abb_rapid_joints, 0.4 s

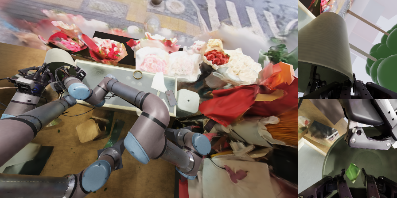R joints 135 -35 62 -178 -95 124, 618 460 187, 68 54 -49, 65 -12 75, 40. L joints 111 -56 113 -239 -133 61, 621 487 297, 92 -38 2, 17 45 88, 6. Camera 205 46 773, 24 -16 -96, -22 -97 11
T_ROB_R: MoveAbsJ [134.9,-34.8,61.7,-177.6,-95.1,123.7], vmax, fine, tool0;
T_ROB_R: g_MoveTo 39.8;
T_ROB_L: MoveAbsJ [110.8,-55.6,112.6,-238.5,-132.7,60.7], vmax, fine, tool0;
T_ROB_L: g_MoveTo 5.8;

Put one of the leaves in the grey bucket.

T_ROB_R: MoveAbsJ [134.8,-34.5,61.3,-177.6,-95.0,123.6], vmax, fine, tool0;
T_ROB_R: g_MoveTo 52.3;
T_ROB_L: g_MoveTo 0.0;
